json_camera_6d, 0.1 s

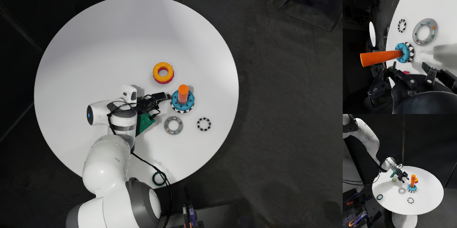R -30 -51 1266, 73 -16 67, -56 42 71, 88. Camera 1294, -1 -22 -98
{"arm": {"position": [-0.030, -0.051, 1.266], "rotation": [0.388, 0.896, -0.215, -0.563, 0.415, 0.714], "gripper": 0.088}}

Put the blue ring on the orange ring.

{"arm": {"position": [-0.026, -0.045, 1.257], "rotation": [0.365, 0.909, -0.202, -0.569, 0.389, 0.724], "gripper": 0.088}}
